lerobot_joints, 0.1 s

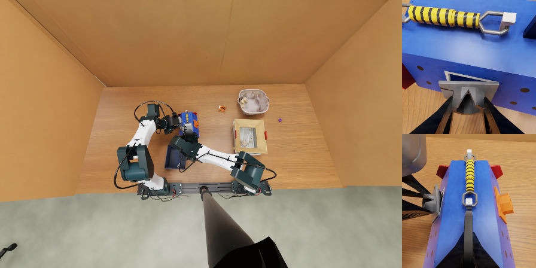R joints 62 109 72 -15 43 41, 321 103 127, 82 7 -57, 9 -100 1, 6. L joints 3 101 67 -39 35 75, 375 178 98, 27 -56 -78, -95 -29 -13, 28. Camera 19 35 896, 35 -1 -94, -2 -100 0
{"right_j1.pos": 62.4, "right_j2.pos": 109.3, "right_j3.pos": 72.3, "right_j4.pos": -14.5, "right_j5.pos": 43.0, "right_j6.pos": 40.6, "right_grip.pos": 6, "left_j1.pos": 3.4, "left_j2.pos": 100.9, "left_j3.pos": 67.1, "left_j4.pos": -39.2, "left_j5.pos": 34.5, "left_j6.pos": 74.6, "left_grip.pos": 30}

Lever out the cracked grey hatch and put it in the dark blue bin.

{"right_j1.pos": 62.5, "right_j2.pos": 109.2, "right_j3.pos": 72.5, "right_j4.pos": -14.3, "right_j5.pos": 42.8, "right_j6.pos": 40.7, "right_grip.pos": 0, "left_j1.pos": 3.0, "left_j2.pos": 97.1, "left_j3.pos": 62.5, "left_j4.pos": -34.2, "left_j5.pos": 32.5, "left_j6.pos": 69.0, "left_grip.pos": 0}
